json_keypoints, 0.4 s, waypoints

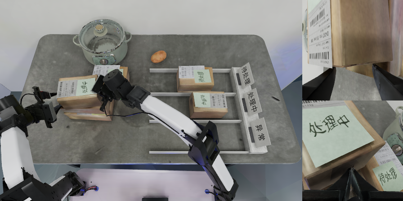R 370 209 203, 43 66 -62, 90 -39 21, 0. L 322 383 194, 75 -32 -59, -64 -9 -76, 50. Camera -15 0 902, 44 1 -90, 3 -100 0
{"right": {"points": [318.9, 130.0, 277.5, 360.9, 213.2, 201.3, 378.9, 205.5, 205.4]}, "left": {"points": [232.2, 421.1, 264.2, 299.2, 379.7, 167.2, 343.9, 386.1, 220.5]}}

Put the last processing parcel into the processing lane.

{"right": {"points": [305.2, 143.6, 284.3, 337.8, 233.3, 211.0, 356.5, 227.1, 214.4]}, "left": {"points": [233.7, 409.5, 274.4, 300.1, 354.7, 183.8, 343.7, 362.2, 238.3]}}
